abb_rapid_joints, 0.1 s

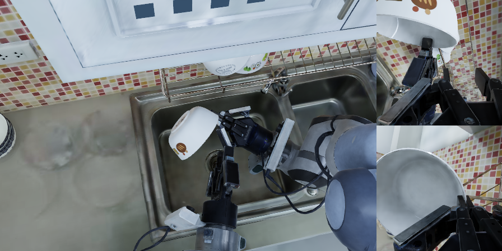R joints -16 17 0 -149 112 72 4, 499 -118 296, 50 77 39, 79 -59 16, 4. L joints -22 -26 -38 -159 130 131 -56, 377 -115 346, 95 -33 -1, -8 -25 97, 40. Camera 141 18 1113, 38 -8 -92, -20 -98 0
T_ROB_R: MoveAbsJ [-16.0,16.8,0.2,-149.3,112.1,72.2,3.8], vmax, fine, tool0;
T_ROB_R: g_MoveTo 4.4;
T_ROB_L: MoveAbsJ [-22.1,-25.7,-37.6,-159.1,129.5,131.3,-56.0], vmax, fine, tool0;
T_ROB_L: g_MoveTo 40.3;

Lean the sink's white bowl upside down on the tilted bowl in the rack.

T_ROB_R: MoveAbsJ [-16.1,16.4,0.2,-149.5,111.9,72.3,3.9], vmax, fine, tool0;
T_ROB_R: g_MoveTo 0.4;
T_ROB_L: MoveAbsJ [-19.3,-20.4,-35.1,-154.9,133.9,131.5,-56.5], vmax, fine, tool0;
T_ROB_L: g_MoveTo 39.9;
